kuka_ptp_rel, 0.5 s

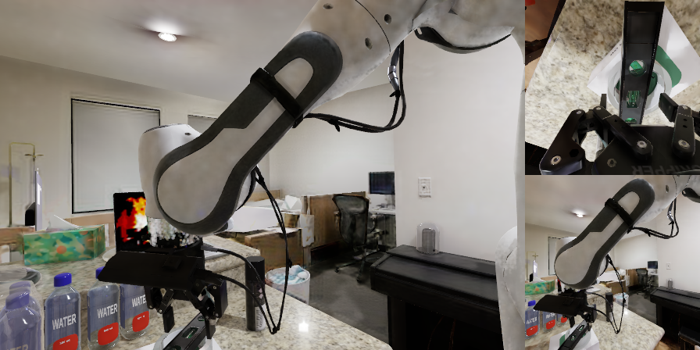R joints 10 -6 16 -139 -12 134 94, 447 179 118, 9 -15 -98, 86 51 0, 75. Camera 39 399 377, 71 -70 2, -70 -71 -2

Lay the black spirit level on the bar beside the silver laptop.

GRIP(74.9)
